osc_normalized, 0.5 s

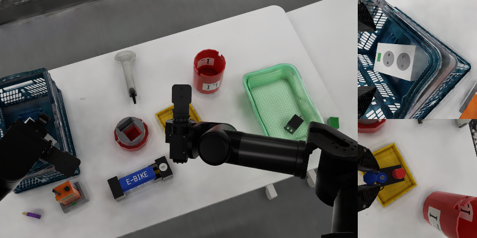R 505 -165 92, 47 -18 -86, -36 -93 0, 19. L 585 243 158, 42 20 -88, -60 79 -11, 85. Camera 129 -21 1166, 34 -12 -93, -34 -94 0

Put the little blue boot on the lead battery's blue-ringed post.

[0.050, -0.026, -0.003, -0.001, 0.000, -0.010, 1.00, 0.000, 0.000, 0.000, 0.000, 0.000, 0.000, -0.67]
